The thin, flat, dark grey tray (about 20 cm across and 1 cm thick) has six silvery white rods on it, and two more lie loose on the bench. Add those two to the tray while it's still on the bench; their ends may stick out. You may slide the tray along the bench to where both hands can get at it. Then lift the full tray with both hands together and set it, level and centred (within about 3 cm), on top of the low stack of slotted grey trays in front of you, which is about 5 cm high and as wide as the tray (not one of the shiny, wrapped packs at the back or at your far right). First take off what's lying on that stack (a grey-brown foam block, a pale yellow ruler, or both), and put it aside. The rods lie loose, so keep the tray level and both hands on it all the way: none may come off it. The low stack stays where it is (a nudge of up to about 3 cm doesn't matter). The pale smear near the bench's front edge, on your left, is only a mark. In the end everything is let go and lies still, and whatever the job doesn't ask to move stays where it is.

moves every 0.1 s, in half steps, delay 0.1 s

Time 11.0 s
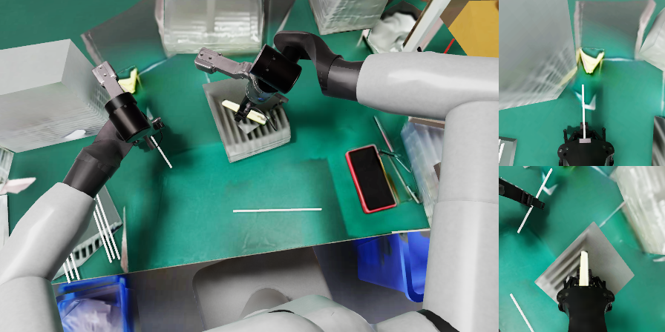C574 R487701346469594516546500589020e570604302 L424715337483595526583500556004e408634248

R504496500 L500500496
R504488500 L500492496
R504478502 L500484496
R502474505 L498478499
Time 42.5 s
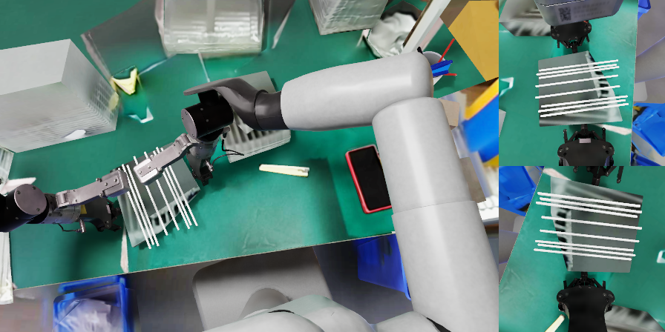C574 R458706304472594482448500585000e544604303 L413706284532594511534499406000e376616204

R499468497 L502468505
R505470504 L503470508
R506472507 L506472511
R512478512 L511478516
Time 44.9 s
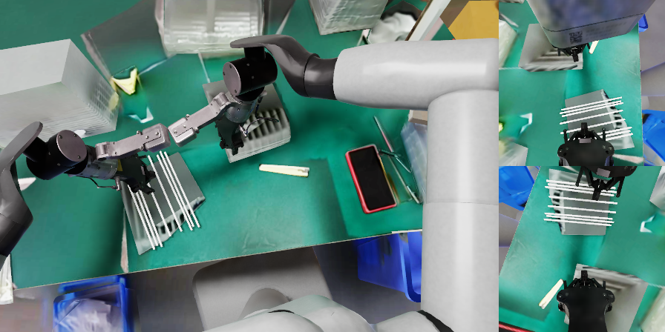C574 R477696321470594483449500586000e561597303 L435697304534594509530499404000e384618226

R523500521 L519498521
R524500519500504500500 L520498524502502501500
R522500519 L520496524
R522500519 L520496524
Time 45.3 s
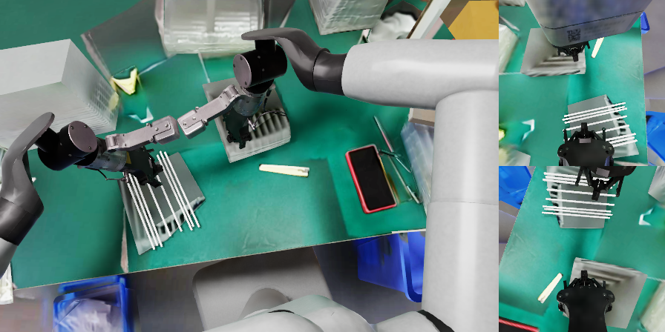C574 R482696324470594483450500587000e563597303 L439697308534594509529499404000e386618231

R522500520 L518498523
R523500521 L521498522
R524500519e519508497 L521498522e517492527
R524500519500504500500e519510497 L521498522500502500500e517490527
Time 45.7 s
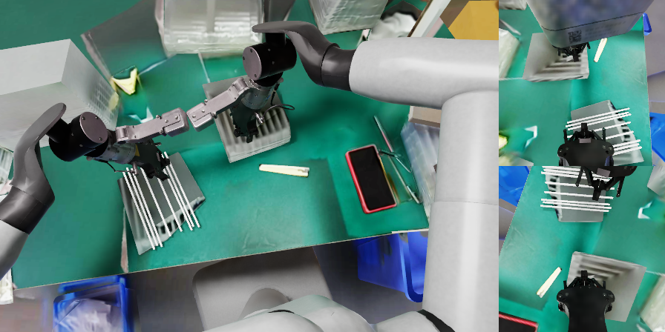C574 R486696328470594483450500587000e565597303 L443697312534594509529499404000e389619235

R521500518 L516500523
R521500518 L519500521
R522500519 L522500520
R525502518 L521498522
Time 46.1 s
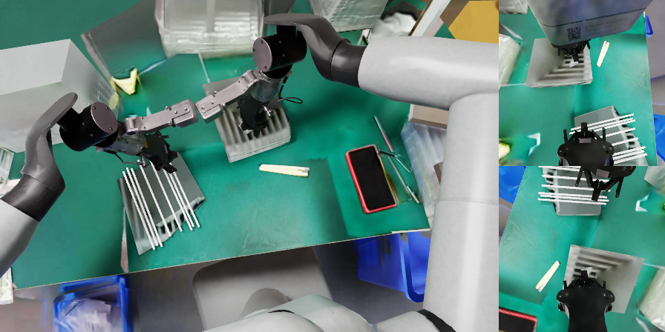C574 R490696332469594484452499588000e568598302 L447697316534594509528499404000e393618240

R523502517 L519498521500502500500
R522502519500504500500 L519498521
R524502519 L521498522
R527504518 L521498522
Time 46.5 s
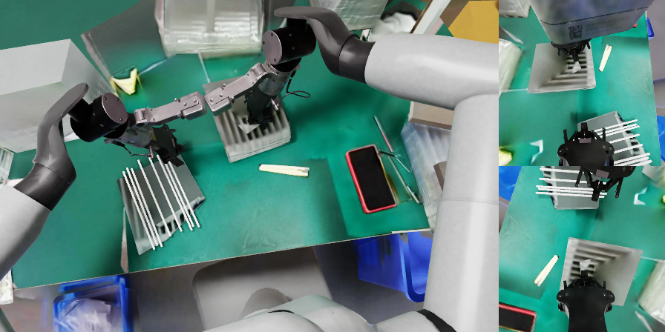C574 R494696336469594484453499588000e570598302 L451697320534594508527499404000e396619244

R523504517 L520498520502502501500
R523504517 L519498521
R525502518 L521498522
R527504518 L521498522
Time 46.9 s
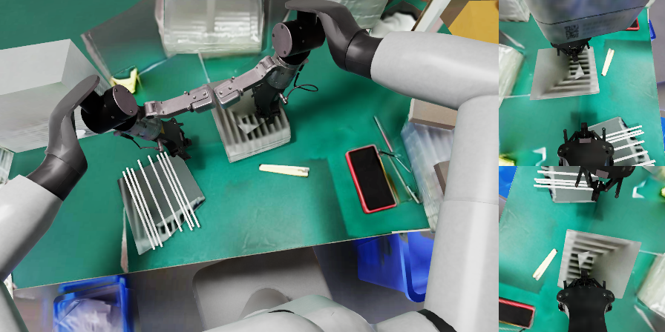C574 R498696339469594484453499588000e571598302 L455697324534594509526499403000e400619248

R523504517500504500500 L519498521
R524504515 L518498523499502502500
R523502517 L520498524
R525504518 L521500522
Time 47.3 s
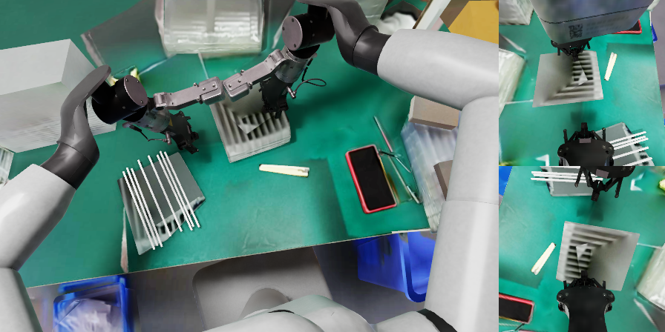C574 R503696343468594485454499589000e572599301 L460697328534594508525499403000e405619252

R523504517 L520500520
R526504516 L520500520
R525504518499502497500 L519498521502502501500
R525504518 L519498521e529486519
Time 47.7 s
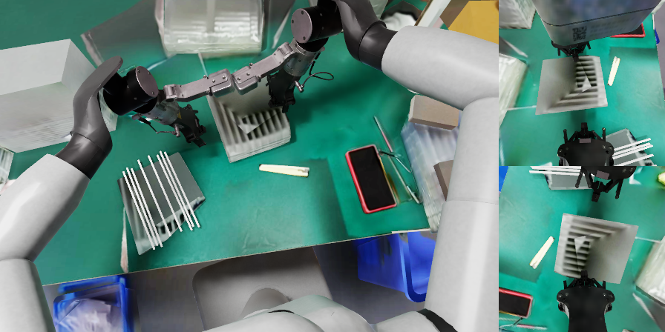C574 R507696346469594485454499589000e573599301 L464697332534594508525499403000e411619256

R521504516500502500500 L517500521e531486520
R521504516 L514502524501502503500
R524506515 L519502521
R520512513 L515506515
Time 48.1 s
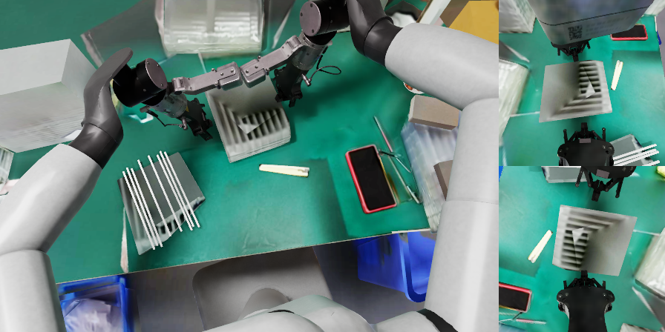C574 R511696350469594485455499589000e573600301 L468697336534594508524499403000e416618259

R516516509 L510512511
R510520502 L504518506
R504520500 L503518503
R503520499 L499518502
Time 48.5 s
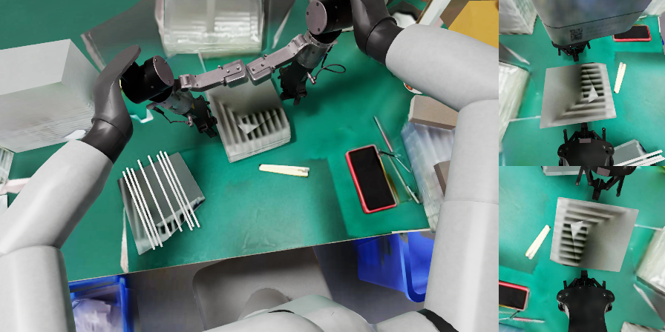C574 R514698352469594485455499589000e572602302 L470699338534594508524499403000e420619261

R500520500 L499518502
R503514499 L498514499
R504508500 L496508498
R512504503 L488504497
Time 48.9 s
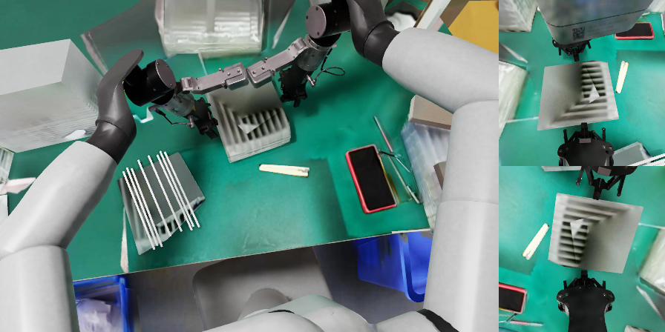C574 R514701352469594485455499589000e572603302 L470702338534594508524499403000e421620261

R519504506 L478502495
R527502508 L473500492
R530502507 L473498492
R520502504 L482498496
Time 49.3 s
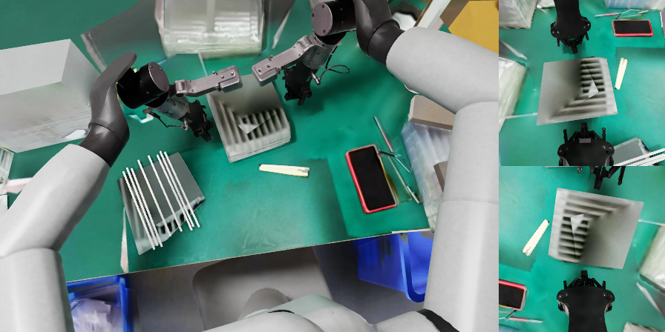C574 R517701353469594485455499589000e573604301 L466702337534594508524499403000e418620259

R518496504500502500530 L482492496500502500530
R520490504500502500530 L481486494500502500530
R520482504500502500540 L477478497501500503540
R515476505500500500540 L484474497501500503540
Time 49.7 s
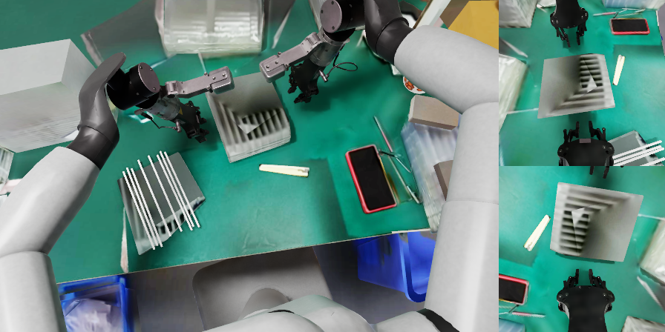C574 R521699354469594485456499590030e575603301 L463700335535594507523499403030e415619258

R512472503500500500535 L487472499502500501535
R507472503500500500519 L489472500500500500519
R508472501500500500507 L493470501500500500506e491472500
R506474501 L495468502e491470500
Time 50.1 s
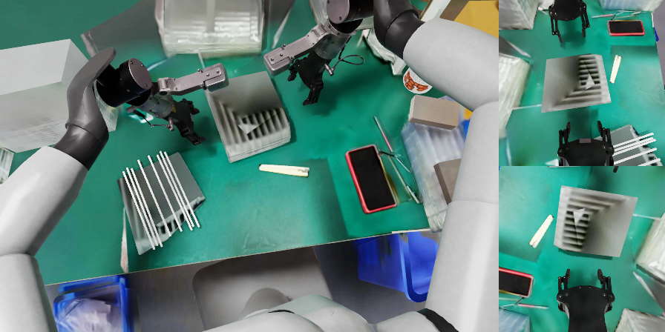C574 R523694355469594485455499589070e576600300 L461695335535594507523499403070e412616257

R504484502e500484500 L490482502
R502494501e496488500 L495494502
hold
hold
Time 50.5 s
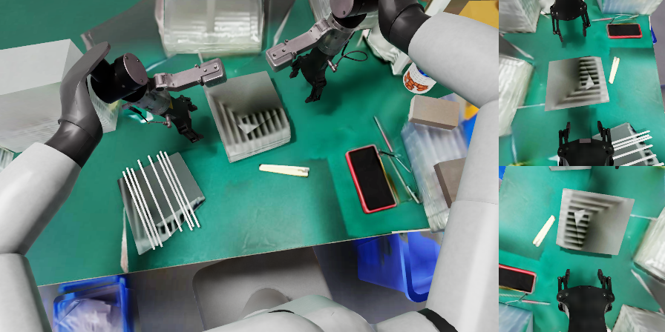C574 R524691355469594485456499590070e577598300 L460692335534594507523499403070e411613257

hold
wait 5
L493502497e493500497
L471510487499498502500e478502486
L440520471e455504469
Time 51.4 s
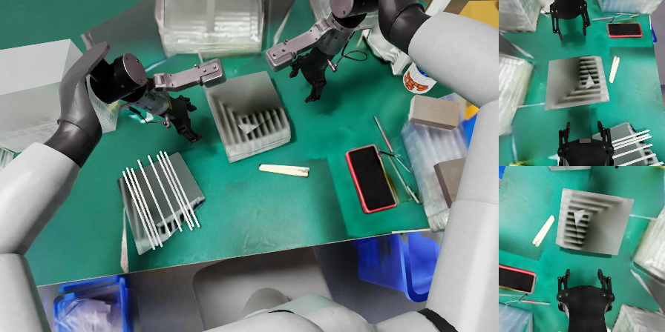C574 R524691355469594485456499590070e577598300 L459692334534594507523499403070e410613256

L413530455499496502500e434508451
L394536438499494502500e420508434
L389538420e416506419
L387538404500494500500e416504404
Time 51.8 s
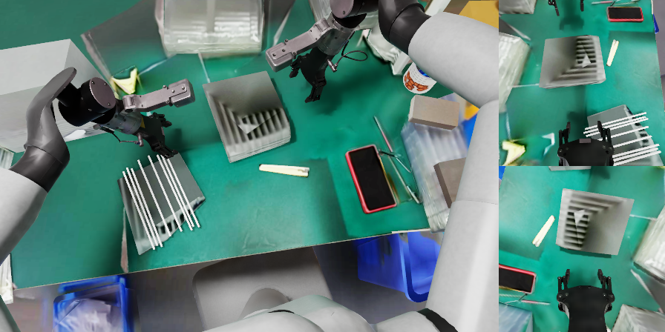C574 R524691355469594485456499590070e577598300 L441698325533594508526500403070e397614246

L393534391500492500500e421502391
L403530383498494499500e431500384
L419524381498494499500e444496385
L435518386e456492387
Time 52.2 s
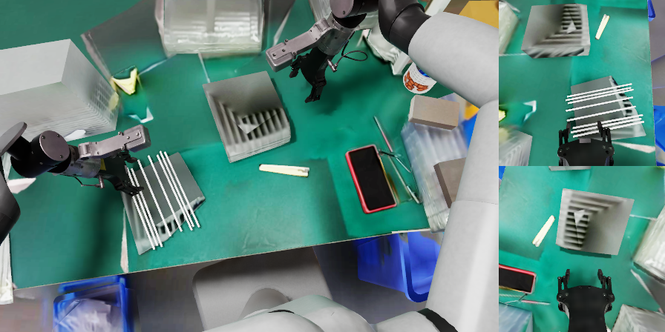C574 R524691355469594485456499590070e577598300 L420704303532594510530500405070e382613225

L450512395501496498500e469490397
L464506412501494498500e479488410
L478504431e488490433
L490502458e494494460
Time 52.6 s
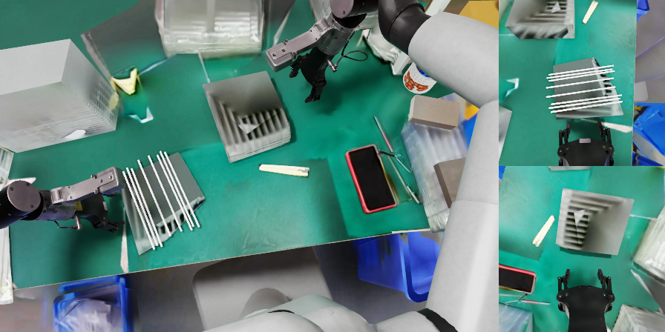C574 R524691355469594485456499590070e577598300 L410706284532594511534500406070e376612206

L497502483e499498482
L500500496
hold
hold
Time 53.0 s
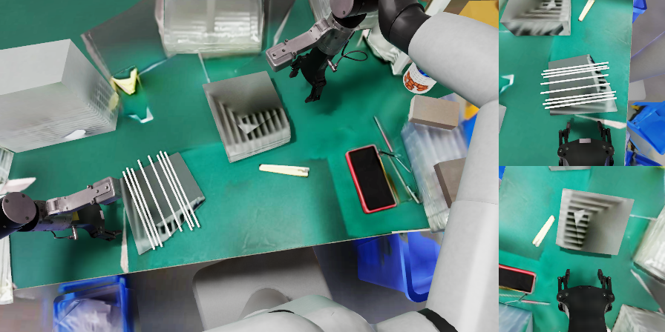C574 R524691355469594485456499590070e577598300 L409706280532594511534499406070e376611202

hold
R484502486500500500460
R469502475500498500460
R458502462498498499460
R451504457500498500461
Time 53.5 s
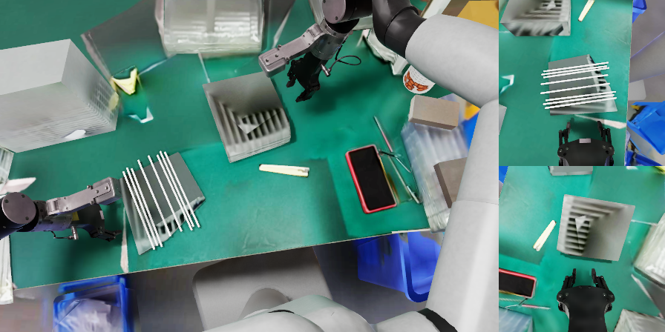C574 R519692352469594485455499589033e577597300 L409706280532594511534500406070e375611202

R450504456500496500473
R451502457500496500490
R446502454
R446500454500496500500
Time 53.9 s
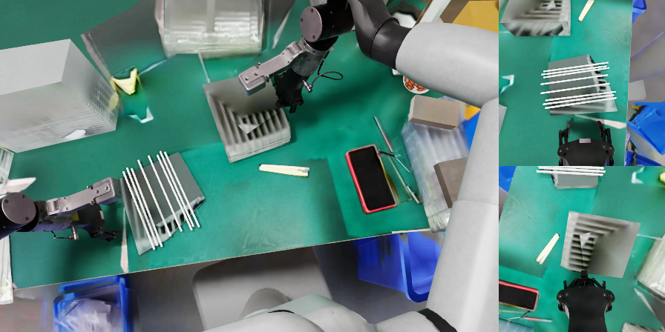C574 R509693343469594485454499589000e576595300 L409706280532594511534500406070e375611202

R446500454
R443502455500496500500
R445502456
R446502454500496500500e484512506
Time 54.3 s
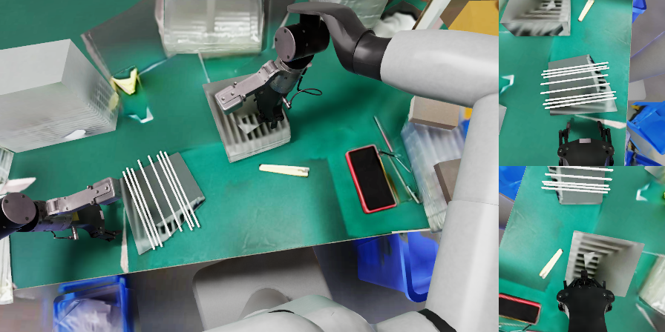C574 R499693335470594484452499588000e574594301 L409706280532594511534500406070e375611202

R445502452500494500500e482514505
R445504452
R444506453497496501500
R445506452
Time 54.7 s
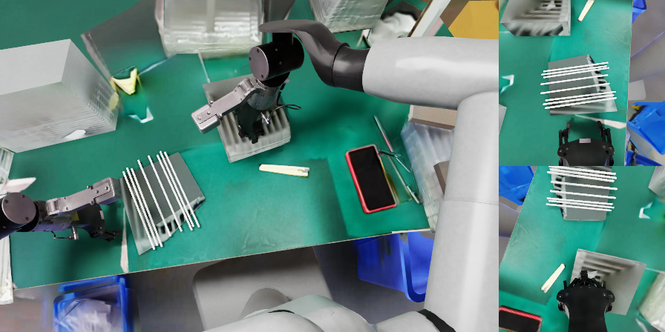C574 R487694325470594483449499586000e569596302 L409706280532594511534500406070e375611202

R447506452500496500500
R449510453
R447516452
R449518453498496499500
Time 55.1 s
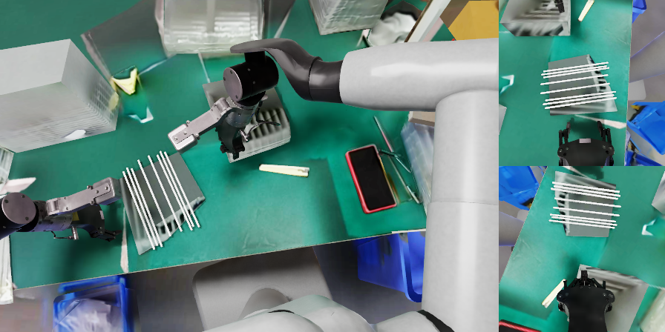C574 R476695316470594483448499585000e562597303 L409706280532594511534500406070e375611202

R457526459
R465530471e473534501
R473528477e479532502
R477522479
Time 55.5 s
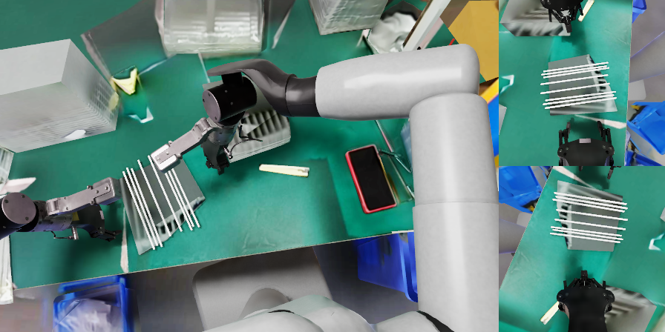C574 R468700308471594482446499584000e555602304 L409706280532594511534500406070e375611202

R483518484
R489512491
R492510494
R491510496
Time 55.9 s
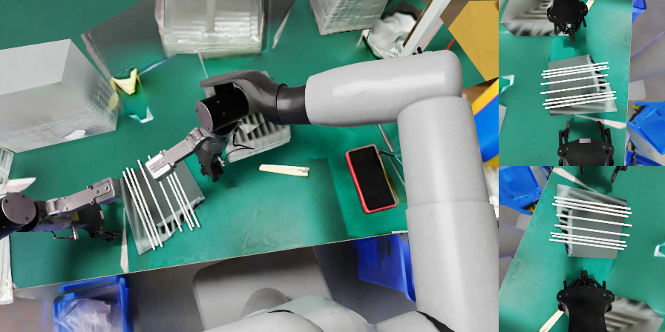C574 R465703306471594482446499584000e553604304 L409706280532594511534500406070e375611202

R490512493
R492510494
R492510492
R492510494
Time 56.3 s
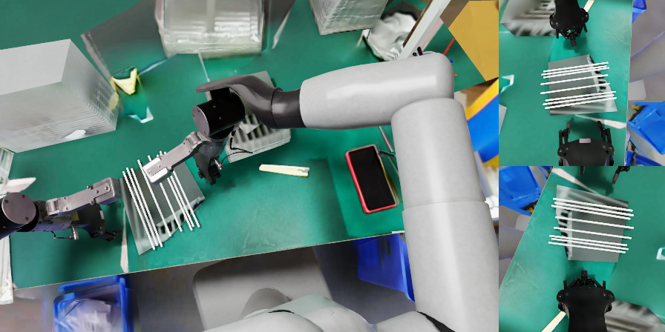C574 R463705304471594482446499584000e551606304 L409706280532594511534500406070e375611202

R495506496
hold
hold
hold
L500500500501500498460
